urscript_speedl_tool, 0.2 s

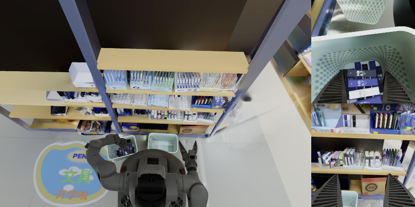R 268 1244 440, 4 37 93, 100 -4 -3, 117. L -242 1686 528, 31 95 4, 12 0 -99, 99. Camera 1783, 1 84 54, 100 -1 0

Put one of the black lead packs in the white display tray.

speedl(in_tool([0.000, 0.000, 0.000, 0.00, 0.00, 0.00]), a=5) # right
rq_move(7) # right
speedl(in_tool([0.001, -0.008, 0.019, -0.02, 0.01, 0.02]), a=5) # left
rq_move(40) # left
